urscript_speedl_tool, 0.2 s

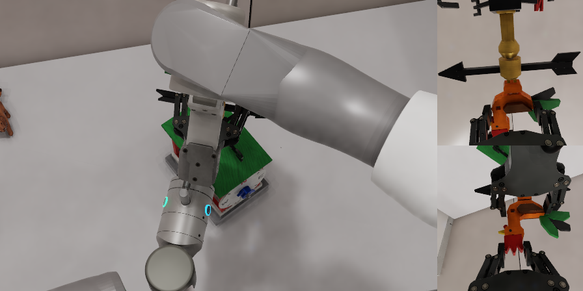R 19 645 386, 10 88 47, -98 0 21, 27. L -5 709 380, 20 4 98, -98 0 20, 63. Camera 1065, 0 92 39, 100 0 0

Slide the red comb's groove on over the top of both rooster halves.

speedl(in_tool([0.000, -0.003, -0.004, 0.00, 0.00, 0.00]), a=5) # right
rq_move(125) # right
speedl(in_tool([0.000, -0.004, -0.002, 0.00, 0.00, 0.00]), a=5) # left
rq_move(0) # left
